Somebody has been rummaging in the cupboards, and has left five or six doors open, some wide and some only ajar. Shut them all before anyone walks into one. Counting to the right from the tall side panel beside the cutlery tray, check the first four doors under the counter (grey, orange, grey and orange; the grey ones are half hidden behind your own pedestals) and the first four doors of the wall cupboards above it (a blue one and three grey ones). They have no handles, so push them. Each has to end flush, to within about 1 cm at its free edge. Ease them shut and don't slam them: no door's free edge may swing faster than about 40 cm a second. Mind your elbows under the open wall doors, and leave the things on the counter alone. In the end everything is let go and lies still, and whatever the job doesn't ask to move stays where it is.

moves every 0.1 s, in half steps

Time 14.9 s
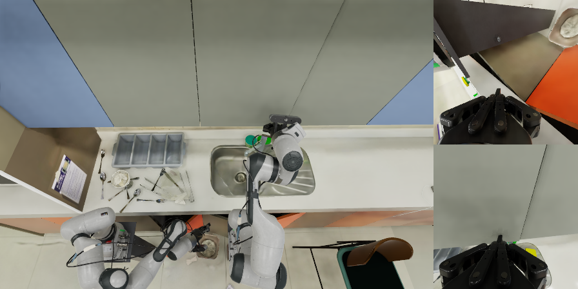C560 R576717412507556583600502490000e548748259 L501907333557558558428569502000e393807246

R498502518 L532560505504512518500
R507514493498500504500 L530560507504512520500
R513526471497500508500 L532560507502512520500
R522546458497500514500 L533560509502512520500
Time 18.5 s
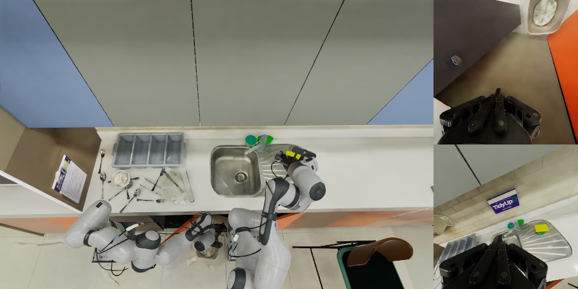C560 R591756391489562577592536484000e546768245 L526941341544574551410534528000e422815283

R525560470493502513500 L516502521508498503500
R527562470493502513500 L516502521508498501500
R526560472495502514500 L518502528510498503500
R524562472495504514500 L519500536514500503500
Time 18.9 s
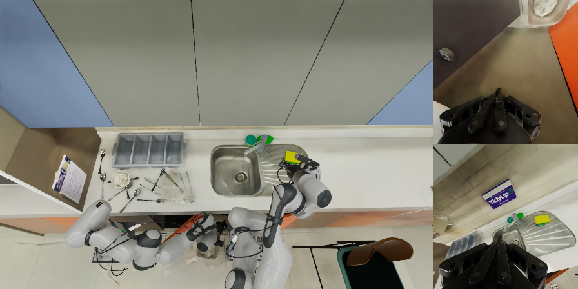C560 R596768385484564575587545481000e544772244 L529941346542571557409530529000e423818285

R525564470495504514500 L520500542514498505500
R527562470495502512500 L516500544514498503500
R527560470495502512500 L513502537512498505500
R527560470493502511500 L509500531510500503500e507506531
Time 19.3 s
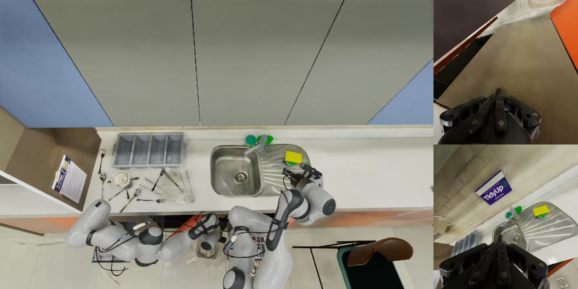C560 R601780380479564574583551478000e541775243 L531941353539567563408525530000e423822289

R525562470493504511500 L506500521506498503500e508498527
R526564472495504514500e479488510 L505500516504498502500
R528564472495504514500e479484512 L493500491500496502500
R528564472493504513500 L483502468498492500500
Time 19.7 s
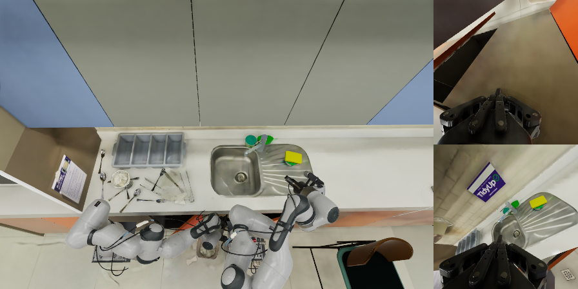C560 R606792374475565572577559474000e537774244 L532941356538565566407523530000e424822292

R526562472493504511500 L466498457496488498500
R526564472495504512500 L455494458494484497500
R526564472495506512500 L447498465492482499500e495458469
R526564472495506512500 L446498469494480499500e496458476
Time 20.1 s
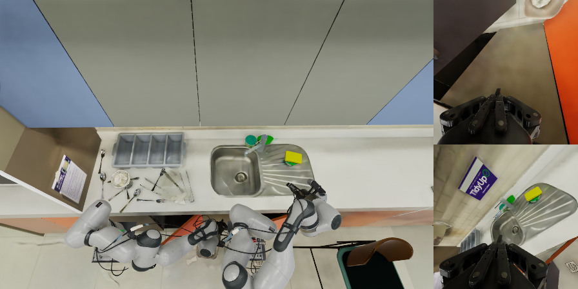C560 R611807368471565571569565468000e536771246 L523941347531567568405526518000e422816283

R524564474495506512500 L448498471494480497500
R526566474497506514500 L446498469494480497500
R526566474497508514500 L443500467494480497500
R524566472495508512500 L444496469496480498500
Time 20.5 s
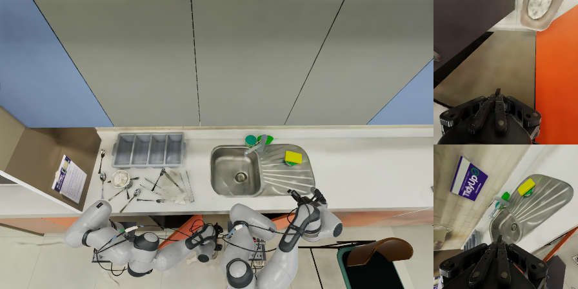C560 R616820363469563571560571464000e537766248 L512941340523569569404529503000e420810278

R524566472495508512500 L444496471496482498500
R522566474497508514500 L442500471494480496500
R524568476497508514500 L442500471494480496500
R524568476495508514500 L444500473498480498500
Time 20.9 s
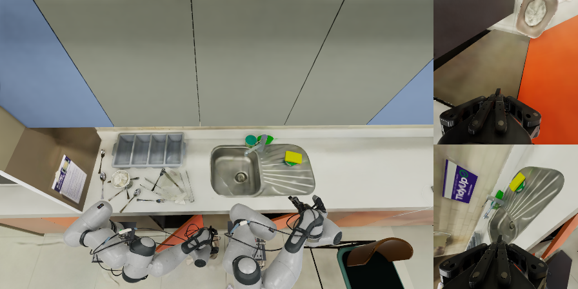C560 R619831358468561572552575459000e540762250 L502941335516570570406532490000e418805272

R524568478495510512500 L444500473498480498500
R522568476497510512500 L444500471498482496500
R520568478497510514500 L442500473498482496500
R520570478497508514500 L442500473500482496500
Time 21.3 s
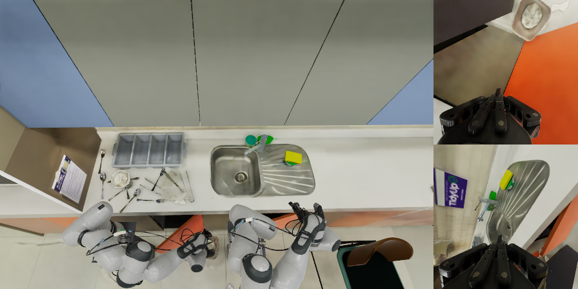C560 R624846353467559574539580454000e549757251 L490941329508570571409535476000e414802266

R520570480497508514500 L444502471500480496500e475494466
R518572479497508514500 L444502473500480496500e473496466
R518570477497510514500 L444500475502482496500
R518572477495510514500 L446502475502484496500
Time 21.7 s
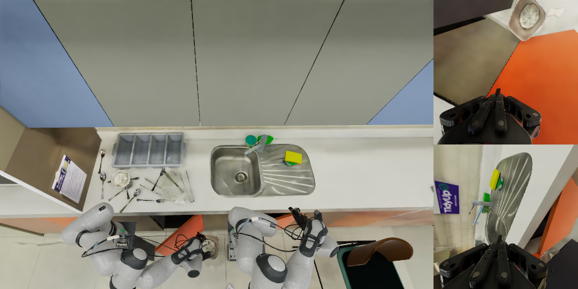C560 R627860349467557576527582450000e560757251 L479941324500568573415538465000e409801260

R516572479495508514500 L444502475502482496500
R514572481497508514500 L442504475502482496500
R514572481497508514500 L442502477504482498500
R514574481497508514500 L442504477504482498500
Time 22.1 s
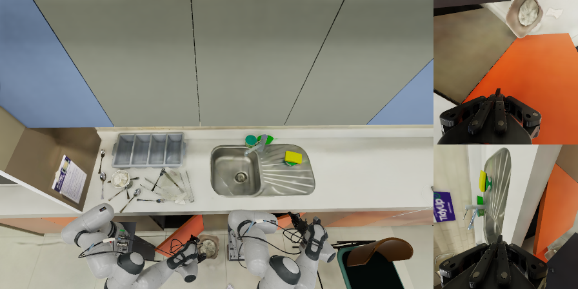C560 R629874345467554577514584447000e571761250 L467942319493566575421542455000e405800256

R513574483495508514500 L442504479504482498500e470506471
R513574485495508514500 L442504479504484496500e469508469
R509574485495506514500 L441504485506486497500
R510574483495506514500 L441502491508488499500
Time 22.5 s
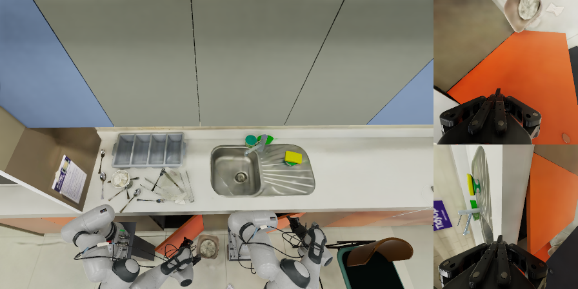C560 R631887343466553578504583445000e579767248 L456942316487563576427546449000e400801251

R510574483495508516500 L453502504504490500500
R509574485495508516500 L465502513502492500500
R507574487495506514500 L473502514502494500500e485506489
R509576489495506514500 L473500512502496500500e483510487
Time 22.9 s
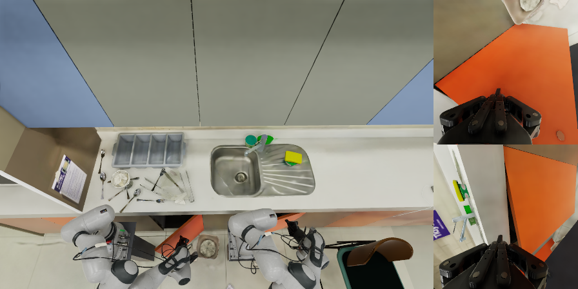C560 R632904340465551579490581443000e588779246 L448943319481561577431548446000e398802250

R507574489495506514500 L477500510504498498500
R507574487495506514500 L475500514504496498500
R505574486493506513500 L479502516
R505576488493506515500 L474500524502494500500
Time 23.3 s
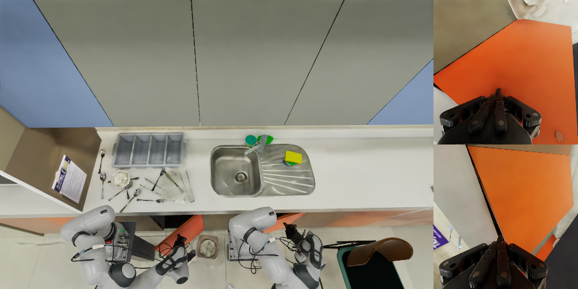C560 R632918338464550579478578441000e595790246 L444942322480559579433550446000e395803248

R503576490493504515500 L466502527504492500500
R503576492495504516500 L461502531506492501500e489514491
R501574494495504516500 L461502533506492501500e487518491
R498568504495506514500 L463500537506494501500
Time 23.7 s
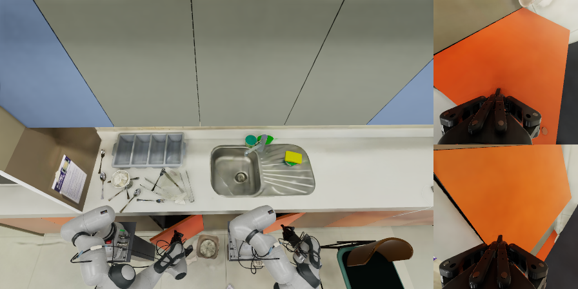C560 R632933338462548579467573440000e601801248 L437942329476555580436553444000e395805247

R493562511495506514500 L465500539506492501500
R490534523499504512500 L470502542506492501500
R487512529501502510500 L472502544506492501500
R491498529501502508500 L472502546506492501500
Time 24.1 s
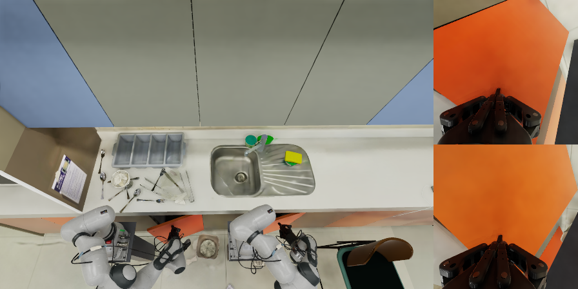C560 R629939343461544581459570442000e604809250 L431942338471551581439556444000e395808247

R492498527501502508500e498516500 L474502546506492499500
R493502534503504508500e500522502 L480502548506492499500
R491502539503504508500 L482502549506492501500
R490500545503504510500 L484502543504492500500
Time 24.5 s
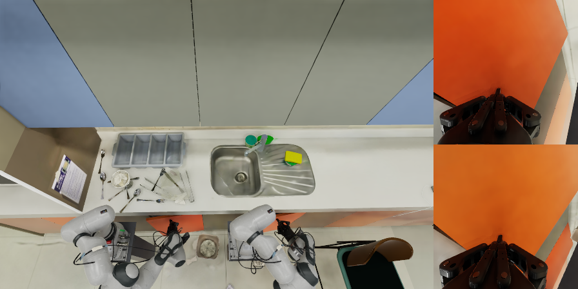C560 R627939350461540583454569445000e604812250 L427942346468547582442559443000e397812249

R490500549503502512500 L489502539504494500500
R494502546503502510500 L493502530
R499504538503502508500 L494502524502496500500
R502502520 L495504516
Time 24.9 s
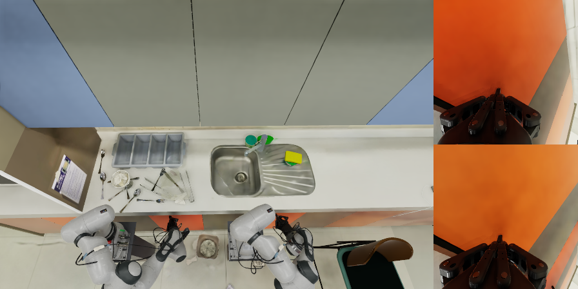C560 R625939360460534585447567448000e606817253 L425942354465545582445560443000e399814251

R503500510500500504500 L497502512
R511496485 L507500485
R519494467 L513494467
R529490444500500500540e504474498 L523490444502500502540
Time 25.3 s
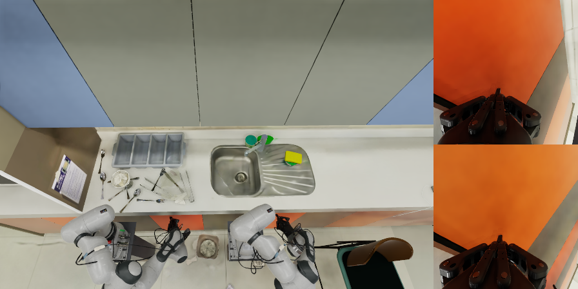C560 R627938356460534585446566448001e606816253 L427941350464545582445560442002e399813251

R529486438500500500540e502472496 L523486438502500502540
R518492459500498500540 L515492461500500500540e502482500
R515496469500498500540 L508494473500498500540e508482505
R514498473500500500540 L508496475498498502540
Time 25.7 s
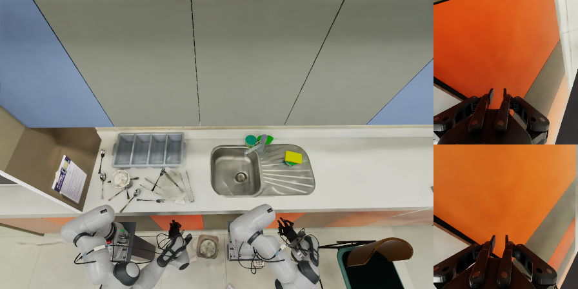C560 R631937348460534585446567449033e606813252 L431939342464545582445561443034e398810250

R517494463500500500540 L513498465498500502540
R513492469500498500540 L509496469500500500540
R512494477498498500540 L502496478502500500540
R510498483498498500535 L503498484500500502533
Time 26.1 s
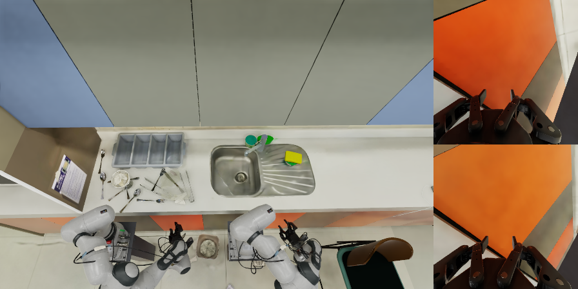C560 R633936343460533586446567449063e605812251 L433938337465545582445561443066e397809249

R508498483498498502526 L505500484500498502524
R507498485500498502517 L505498486500498500515
R508498483498500500509 L505498484498500500506
R510498483 L503498486
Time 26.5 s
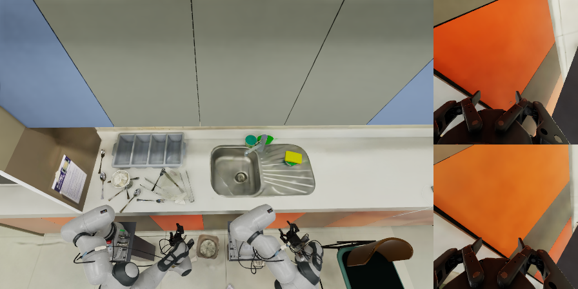C560 R635935340460534585446567449089e605811251 L435938334464545582445561443089e397809249

R505498488 L501498490
R503498494 L498500496
hold
hold
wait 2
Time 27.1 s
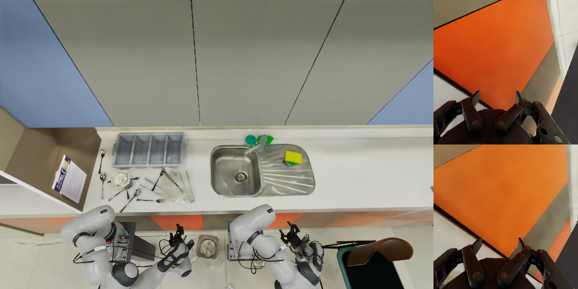C560 R635935339460534585446567448089e605811251 L435938333464545582445561443089e397808249

hold
hold
hold
hold
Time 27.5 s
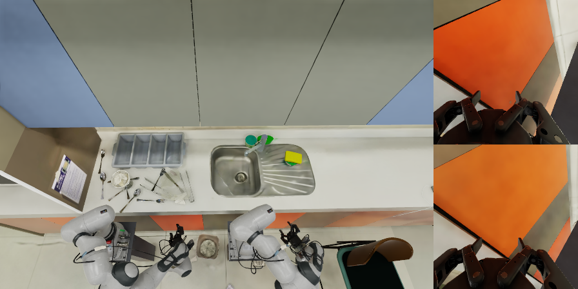C560 R635935339460534585446566448089e605811251 L435938333464545582445560443089e397808249

hold
hold
hold
hold
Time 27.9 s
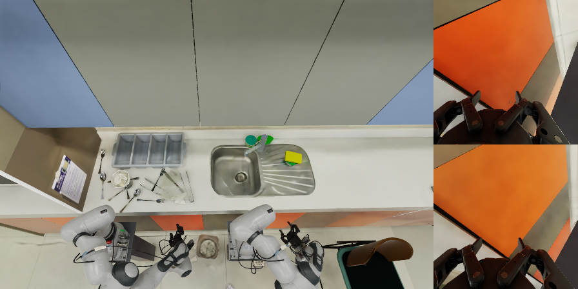C560 R635935339460534585446566448089e605810251 L435938333464545582445560443089e397808249

hold
hold
hold
hold
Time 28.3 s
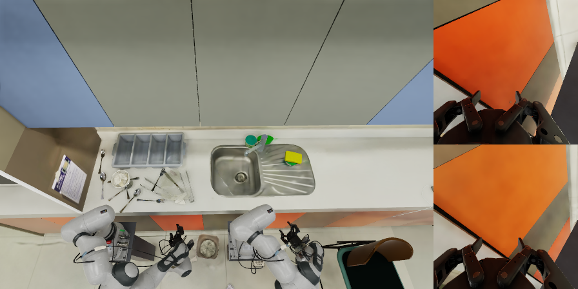C560 R635935339460534585446566448089e605810251 L435938333464545582445560443089e397808249

done
